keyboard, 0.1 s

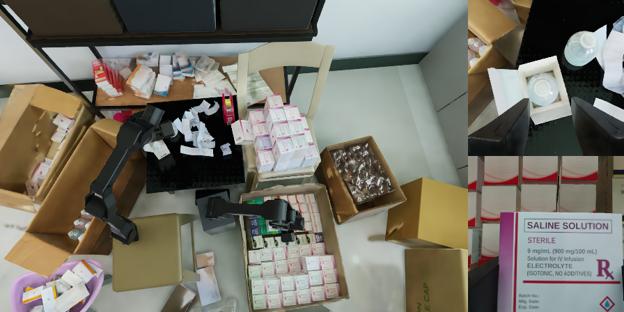R 269 1460 127, 38 92 8, 11 5 -99, 60. L -322 1026 414, -16 91 38, 94 2 34, 29. Camera 1656, 0 95 31, 100 0 0

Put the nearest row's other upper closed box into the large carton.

R> f1 s1 x4 L> x1
